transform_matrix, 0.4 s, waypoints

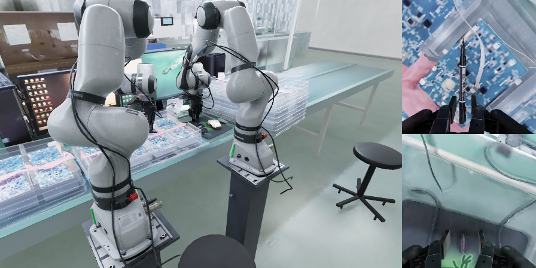R 500 -388 20, 0 1 -100, 36 -93 0, 46. L 458 -50 67, 2 2 -100, 73 -68 0, 27. Camera -581 424 647, 69 -54 -48, -62 -79 1
right matrix: 0.932 0.361 0.004 0.500 0.361 -0.932 0.006 -0.388 0.006 -0.004 -1.000 0.020; gripper: 0.046
left matrix: 0.682 0.731 0.016 0.458 0.731 -0.682 0.020 -0.050 0.026 -0.002 -1.000 0.067; gripper: 0.027

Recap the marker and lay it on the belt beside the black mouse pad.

right matrix: 0.932 0.362 0.000 0.497 0.362 -0.932 0.000 -0.386 0.000 0.000 -1.000 0.036; gripper: 0.060
left matrix: 0.689 0.725 0.016 0.457 0.725 -0.689 0.021 -0.049 0.026 -0.003 -1.000 0.082; gripper: 0.036
